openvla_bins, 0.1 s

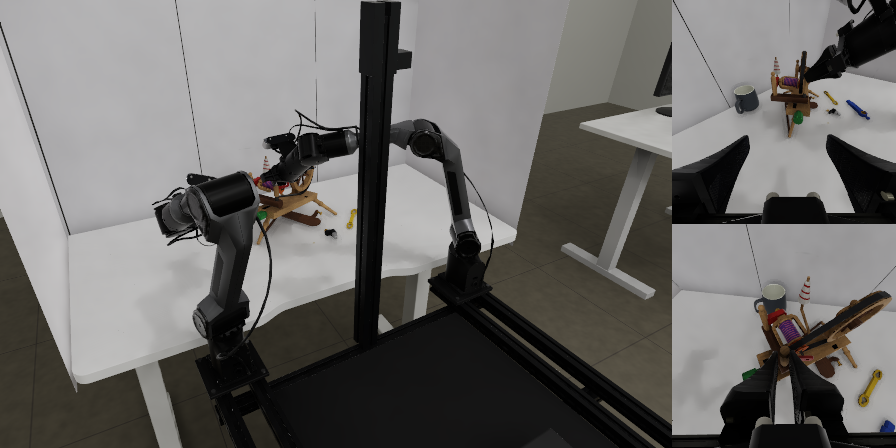R -157 -118 1233, -46 25 85, 80 -29 52, 12. L -266 -29 1126, 28 -9 96, 95 17 -26, 100. Camera 705, 0 -87 -50

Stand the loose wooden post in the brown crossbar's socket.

128 130 129 128 128 128 1 128 128 128 128 128 128 255
